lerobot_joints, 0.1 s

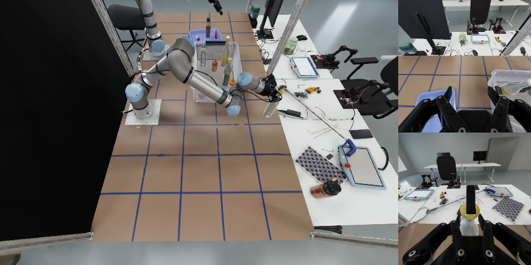R joints 77 -42 74 -182 -78 -6, 944 -403 206, 88 1 -48, 1 -100 0, 50. L joints -67 -87 -111 -35 76 18, 617 422 334, 64 1 -76, 1 -100 0, 88. Camera 436 -1116 995, -1 49 -87, 100 0 -1
{"right_j1.pos": 76.7, "right_j2.pos": -42.5, "right_j3.pos": 73.7, "right_j4.pos": -181.6, "right_j5.pos": -77.8, "right_j6.pos": -6.4, "right_grip.pos": 57, "left_j1.pos": -66.6, "left_j2.pos": -86.7, "left_j3.pos": -111.3, "left_j4.pos": -35.0, "left_j5.pos": 75.7, "left_j6.pos": 17.8, "left_grip.pos": 100}

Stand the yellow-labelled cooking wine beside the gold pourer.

{"right_j1.pos": 76.1, "right_j2.pos": -49.3, "right_j3.pos": 82.5, "right_j4.pos": -183.7, "right_j5.pos": -77.4, "right_j6.pos": -6.9, "right_grip.pos": 73, "left_j1.pos": -66.6, "left_j2.pos": -86.7, "left_j3.pos": -111.3, "left_j4.pos": -35.0, "left_j5.pos": 75.7, "left_j6.pos": 17.8, "left_grip.pos": 100}
